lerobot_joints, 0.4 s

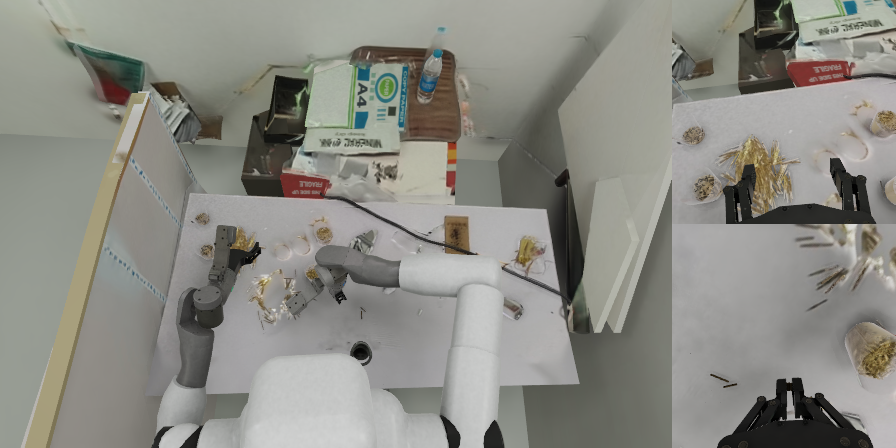R joints 80 18 -111 -91 10 40 58, 354 -31 72, 0 0 -100, 84 54 0, 6. L joints 5 22 4 -124 -35 61 16, 469 215 198, 80 -14 -59, -16 -99 1, 72. Camera 74 -16 1253, 39 -2 -92, -4 -100 1
{"right_j1.pos": 80.4, "right_j2.pos": 17.7, "right_j3.pos": -111.2, "right_j4.pos": -90.5, "right_j5.pos": 9.9, "right_j6.pos": 39.5, "right_j7.pos": 58.2, "right_grip.pos": 8, "left_j1.pos": 5.0, "left_j2.pos": 21.9, "left_j3.pos": 3.6, "left_j4.pos": -124.4, "left_j5.pos": -35.4, "left_j6.pos": 61.2, "left_j7.pos": 15.9, "left_grip.pos": 100}

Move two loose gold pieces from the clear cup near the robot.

{"right_j1.pos": 77.1, "right_j2.pos": 22.8, "right_j3.pos": -113.1, "right_j4.pos": -97.5, "right_j5.pos": 8.6, "right_j6.pos": 43.2, "right_j7.pos": 53.4, "right_grip.pos": 0, "left_j1.pos": 5.0, "left_j2.pos": 21.9, "left_j3.pos": 3.6, "left_j4.pos": -124.4, "left_j5.pos": -35.4, "left_j6.pos": 61.2, "left_j7.pos": 15.9, "left_grip.pos": 100}
